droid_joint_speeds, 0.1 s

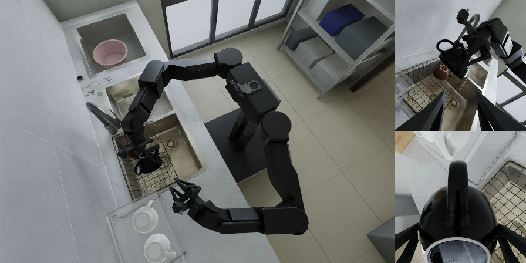R joints -92 14 75 -67 -118 -14 66, 662 75 396, 3 71 -70, 60 -57 -56, 99. L joints 84 -66 -76 90 128 -25 -40, 598 233 442, 38 -91 -19, -74 -42 53, 40. Torso joints 120. Base. Camera 563 361 1221, -17 -35 -92, -90 44 0

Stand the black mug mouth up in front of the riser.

[0.36, 0.22, -0.67, -0.54, 0.16, -0.11, -0.04, 0.42, -0.64, 0.00, 0.46, 0.13, -0.24, -0.55, 0.45, 0.60, 0.000, 0.000, 0.000, 0.00]
